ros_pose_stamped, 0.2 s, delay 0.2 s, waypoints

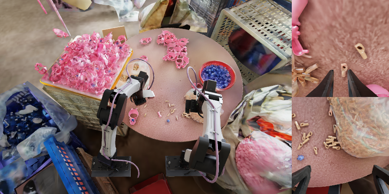R 261 -269 139, 25 -2 -97, -10 -100 -1, 89. L 363 52 24, 1 0 -100, -93 -37 0, 20. Camera -101 -11 975, 47 2 -88, -1 -100 -2
right_pose: {position: {x: 0.2607, y: -0.2686, z: 0.1393}, orientation: {x: 0.991, y: -0.050, z: 0.124, w: 0.003}}
right_gripper: {position: 0.0885}
left_pose: {position: {x: 0.3633, y: 0.0523, z: 0.0245}, orientation: {x: -0.828, y: 0.560, z: -0.003, w: 0.001}}
left_gripper: {position: 0.0199}

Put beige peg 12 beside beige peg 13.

right_pose: {position: {x: 0.2601, y: -0.2692, z: 0.1396}, orientation: {x: 0.991, y: -0.051, z: 0.121, w: 0.005}}
right_gripper: {position: 0.0893}
left_pose: {position: {x: 0.3580, y: 0.0540, z: 0.0125}, orientation: {x: -0.830, y: 0.557, z: 0.007, w: -0.001}}
left_gripper: {position: 0.0210}
